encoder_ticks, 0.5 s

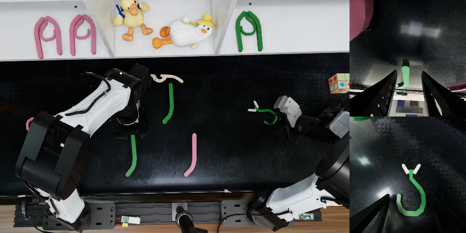R joints -39 108 48 -35 -45 -96, 275 -323 15, 40 58 -71, 81 -59 -2, 67. L joints -27 110 69 -64 11 -31, 227 98 26, -32 -4 -95, 10 -100 1, 41. Camera 67 -9 891, 24 -2 -97, -2 -100 1
1603,3275,2594,1651,1533,961,67,1745,3305,2829,1323,2168,1697,41

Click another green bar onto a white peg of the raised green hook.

1603,3275,2594,1651,1533,961,68,1746,3328,2829,1323,2164,1697,40
